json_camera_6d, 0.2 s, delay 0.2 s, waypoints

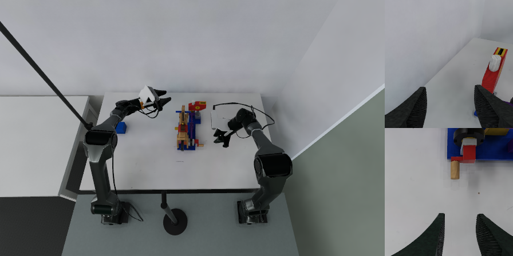R 120 51 967, -45 44 78, 1 -87 50, 34. L -134 -163 1011, 82 -32 47, 53 74 -41, 50. Camera 980, 1 -50 -87
{"right": {"position": [0.120, 0.051, 0.967], "rotation": [-0.893, -0.234, -0.385, 0.014, -0.868, 0.496], "gripper": 0.034}, "left": {"position": [-0.134, -0.163, 1.011], "rotation": [0.215, -0.585, -0.782, 0.526, 0.744, -0.412], "gripper": 0.050}}

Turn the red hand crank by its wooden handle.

{"right": {"position": [0.126, 0.047, 0.964], "rotation": [-0.900, -0.216, -0.378, 0.001, -0.869, 0.495], "gripper": 0.034}, "left": {"position": [-0.134, -0.162, 1.011], "rotation": [0.210, -0.591, -0.779, 0.529, 0.739, -0.418], "gripper": 0.050}}
